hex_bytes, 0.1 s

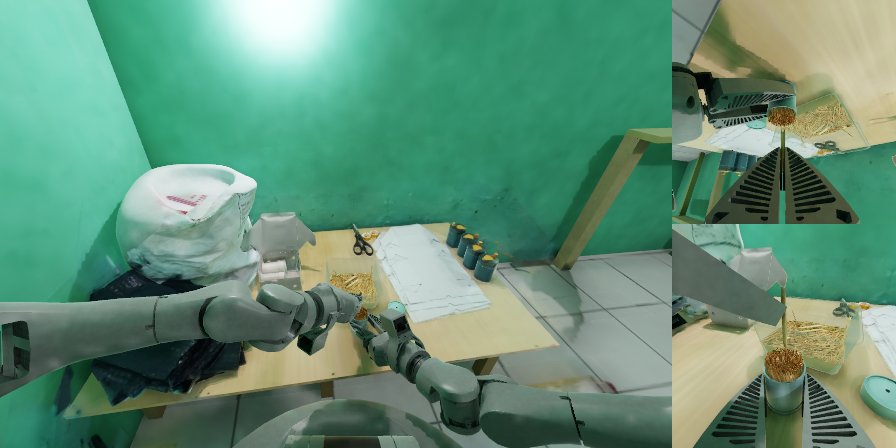R 71 648 497, -42 44 79, 89 0 47, 48. L 58 551 492, 46 60 65, -82 0 57, 2. Base. Camera 678, 0 54 84, 100 0 0

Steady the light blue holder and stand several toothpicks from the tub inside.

8008008008008008009E682A8028217FD7FA808FB0800800800
